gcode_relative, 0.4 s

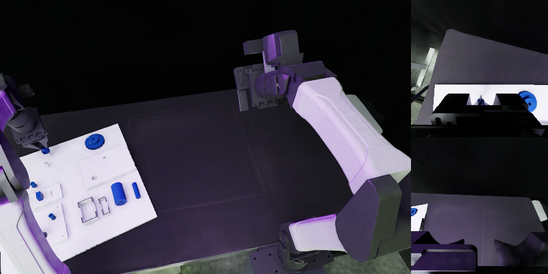R 336 -249 222, 74 1 -67, 0 -100 -1, 73. L 475 361 61, 41 11 -91, 22 -98 -1, 12. Camera -131 8 719, 61 -16 -78, -25 -97 0

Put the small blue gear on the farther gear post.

T1 G91 G1 X0.0 Y0.0 Z0.0 A0.0 B0.0 C0.0 S73.2
T2 G91 G1 X0.3 Y-0.1 Z0.5 A0.0 B0.0 C0.0 S0.0
